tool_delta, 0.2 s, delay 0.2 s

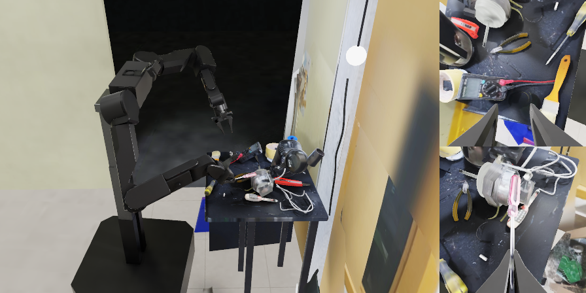R 56 1107 1364, 63 72 29, 44 -1 -90, 3. L 39 1070 1694, 33 84 -43, -94 25 -24, 36. Camera 1251, 0 56 83, 100 0 0

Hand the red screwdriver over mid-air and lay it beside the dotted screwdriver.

R499530519476502526497 L502501502500500501502
